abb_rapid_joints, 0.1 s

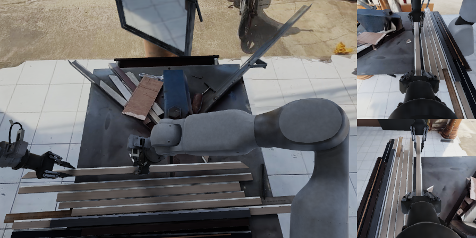R joints -131 -85 86 96 94 -29 -18, 378 185 36, -3 46 -89, 100 6 0, 28. L joints 156 0 -111 -86 -33 -9 76, 364 415 37, 2 -56 -83, -100 -5 1, 28. Camera 119 18 875, 49 1 -87, 2 -100 0
T_ROB_R: MoveAbsJ [-130.7,-84.5,85.9,95.8,94.4,-29.0,-18.0], vmax, fine, tool0;
T_ROB_R: g_MoveTo 28.4;
T_ROB_L: MoveAbsJ [156.2,0.3,-111.2,-85.8,-33.1,-8.7,76.5], vmax, fine, tool0;
T_ROB_L: g_MoveTo 28.3;

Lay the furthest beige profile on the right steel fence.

T_ROB_R: MoveAbsJ [-129.8,-84.2,86.3,96.1,94.2,-29.1,-18.7], vmax, fine, tool0;
T_ROB_R: g_MoveTo 0.0;
T_ROB_L: MoveAbsJ [155.4,-0.3,-112.0,-86.3,-32.8,-8.1,77.6], vmax, fine, tool0;
T_ROB_L: g_MoveTo 0.0;
